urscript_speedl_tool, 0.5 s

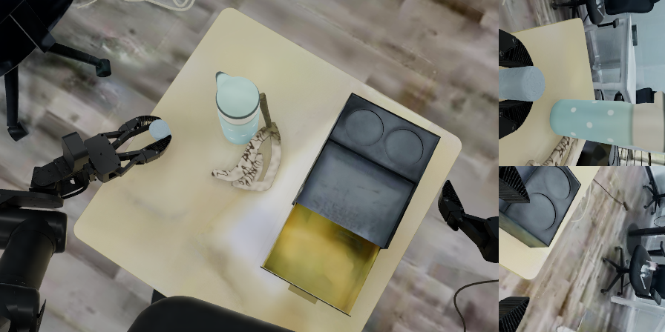R 393 781 124, -4 61 79, 100 0 5, 105. L -185 921 248, 81 31 50, 53 0 -85, 36. Camera 961, 0 98 19, 100 0 0

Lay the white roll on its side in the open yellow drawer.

speedl(in_tool([0.000, 0.000, 0.000, 0.00, 0.00, 0.00]), a=5) # right
rq_move(0) # right
speedl(in_tool([0.035, 0.010, -0.009, -0.10, -0.07, 0.13]), a=5) # left
rq_move(255) # left
